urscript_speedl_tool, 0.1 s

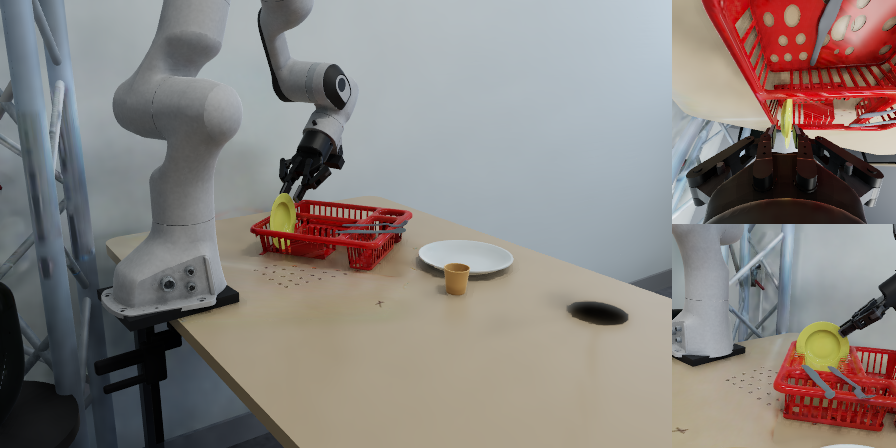R -101 361 1437, -39 69 -62, 87 5 -49, 28. Camera 480, 0 29 96, 100 0 0

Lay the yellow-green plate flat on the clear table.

speedl(in_tool([0.000, 0.000, 0.000, -0.01, 0.03, 0.00]), a=5)
rq_move(172)
